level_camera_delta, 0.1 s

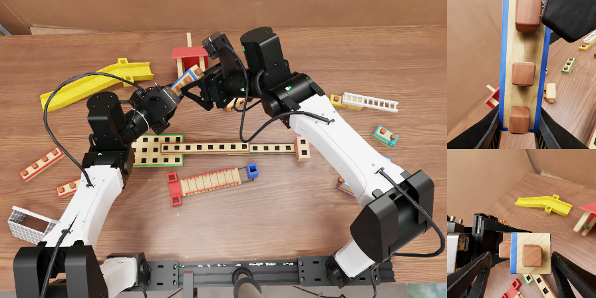R -65 592 362, -86 44 26, 46 46 76, 62. L -118 645 370, 61 26 74, 63 40 -66, 31. Camera 872, -1 94 34, 100 1 0

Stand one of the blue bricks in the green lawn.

R486510505499501500501 L497498500500499500469
